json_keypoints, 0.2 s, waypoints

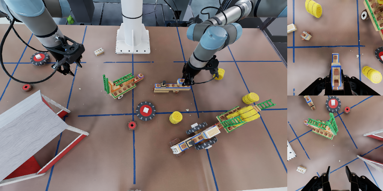R 426 -280 211, 0 0 -100, 87 -48 0, 55. L 448 291 111, 0 0 -100, 100 -3 0, 32. Camera 803 5 700, -42 7 -90, 6 100 5
{"right": {"points": [425.9, -280.6, 330.9, 393.3, -261.9, 211.0, 458.7, -298.2, 210.9]}, "left": {"points": [448.0, 291.8, 231.3, 474.0, 290.4, 111.4, 422.2, 292.1, 111.3]}}

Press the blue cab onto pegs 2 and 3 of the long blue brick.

{"right": {"points": [423.0, -321.5, 290.2, 390.3, -302.1, 170.3, 454.8, -341.0, 170.1]}, "left": {"points": [447.5, 290.7, 229.2, 468.6, 289.6, 109.2, 426.6, 290.9, 109.2]}}
